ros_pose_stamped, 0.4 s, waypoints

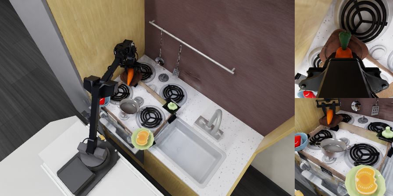R 378 168 145, -11 -8 -99, 57 -82 0, 29. Camera -37 -301 946, 38 34 -86, 67 -75 1
pose: {position: {x: 0.3783, y: 0.1675, z: 0.1445}, orientation: {x: 0.953, y: 0.296, z: -0.066, w: 0.020}}
gripper: {position: 0.0289}

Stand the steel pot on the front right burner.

pose: {position: {x: 0.3785, y: 0.1667, z: 0.1404}, orientation: {x: 0.953, y: 0.296, z: -0.064, w: 0.023}}
gripper: {position: 0.0397}
